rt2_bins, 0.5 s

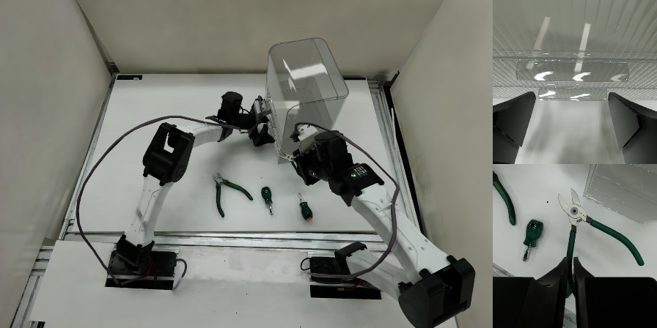R 255 -163 169, 58 41 -71, 58 -81 0, 6. L 487 -83 46, 19 -93 -33, -98 -21 3, 87. Camera -130 -24 913, 47 2 -88, 3 -100 -1

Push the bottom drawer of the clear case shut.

0 128 128 128 128 128 128 255 119 156 162 123 129 127 0
